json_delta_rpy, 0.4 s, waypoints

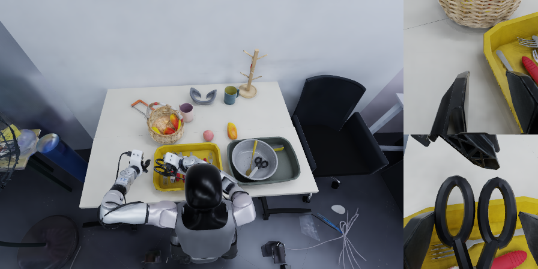R 269 188 112, 17 88 -45, 99 -16 5, 73. L 306 272 120, 78 -25 -57, -29 -96 1, 33. Camera -191 19 1071, 55 -2 -83, -4 -100 0

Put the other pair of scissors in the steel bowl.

{"right": {"position": {"x": 11.6, "y": -112.4, "z": 15.6}, "rotation": {"roll": -19.9, "pitch": -5.4, "yaw": 18.4}, "grip": 0.40}, "left": {"position": {"x": -0.1, "y": -0.1, "z": -0.1}, "rotation": {"roll": -0.1, "pitch": 0.1, "yaw": 0.0}, "grip": 0.39}}
